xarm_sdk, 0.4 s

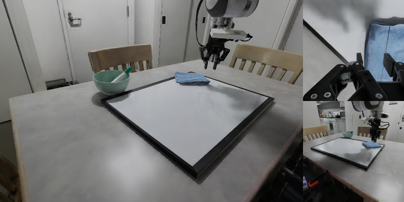R 626 -210 92, 1 0 -100, 64 77 1, 40. Camera 199 519 319, 67 -57 -48, -63 -78 5
arm.set_servo_cartesian([625.8, -209.8, 92.3, 179.6, 0.1, 140.3])
arm.set_gripper_position(389)

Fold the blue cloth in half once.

arm.set_servo_cartesian([630.9, -210.2, 35.3, 179.8, 0.1, 140.9])
arm.set_gripper_position(393)
